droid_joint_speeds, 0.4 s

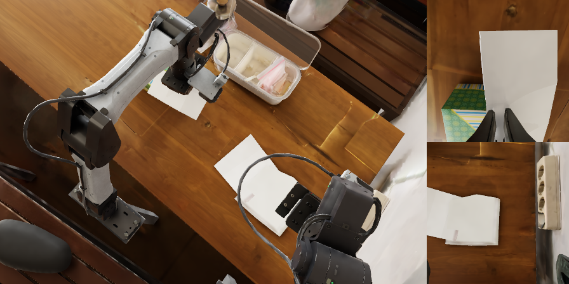R joints 15 79 98 -85 7 13, 277 -176 309, 43 0 -90, 1 -100 1, 98. L joints 1 112 104 -82 0 82, 370 234 161, 0 -1 -100, -99 -14 0, 9. Camera 125 -40 972, 20 15 -97, 61 -79 0

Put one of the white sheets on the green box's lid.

[0.00, 0.00, 0.00, 0.00, 0.00, 0.00, 0.00, 0.33, 0.04, 0.05, 0.02, 0.02, 0.30, 1.00]
